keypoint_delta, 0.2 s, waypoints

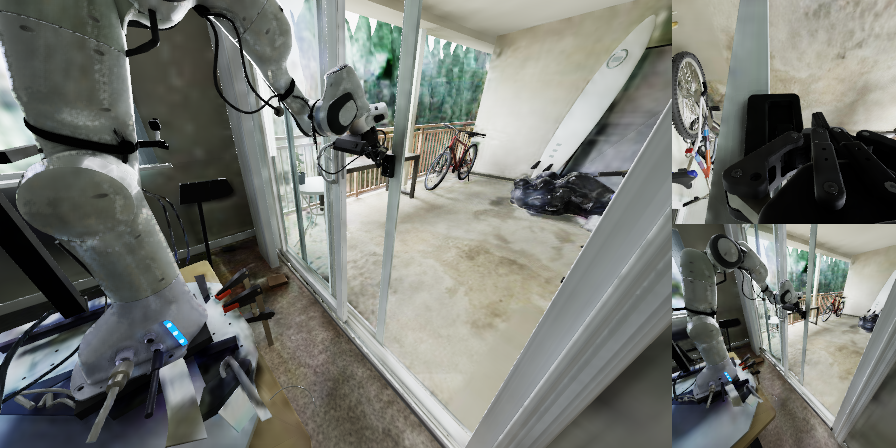R 157 165 814, 44 81 40, -62 -5 78, 0. Camera 437, -1 45 89, 100 3 0

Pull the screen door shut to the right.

R550503467512497487508499495
